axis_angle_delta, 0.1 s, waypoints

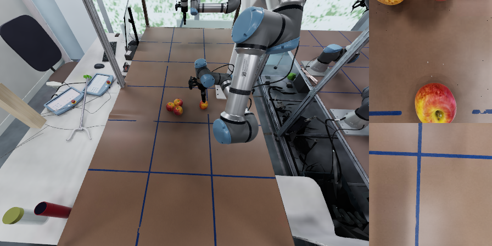R 430 -844 209, -3 -5 -100, 3 -100 5, 88. L 246 232 112, -17 1 -99, -3 -100 0, 88. Camera 370 1104 1006, 2 -57 -82, -100 -3 0

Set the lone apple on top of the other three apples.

left position: -0.5 -0.2 -6.4; rotation: -0.48 -0.83 0.29 0.6
